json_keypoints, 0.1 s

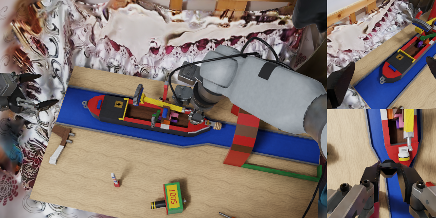R 516 -16 295, 4 10 -99, 95 -31 1, 24. L 560 375 376, 51 -70 -50, -79 -61 6, 91. Camera 106 59 1290, 40 1 -92, 3 -100 0
{"right": {"points": [510.6, -27.6, 414.5, 494.9, -9.2, 295.0, 536.3, -22.8, 295.4]}, "left": {"points": [499.1, 458.7, 436.1, 516.3, 340.8, 378.9, 603.5, 408.6, 372.4]}}

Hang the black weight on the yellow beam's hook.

{"right": {"points": [526.9, -32.1, 406.4, 520.7, -18.6, 286.9, 539.9, -24.0, 287.0]}, "left": {"points": [499.2, 458.7, 436.4, 516.3, 340.8, 379.2, 603.6, 408.7, 372.6]}}
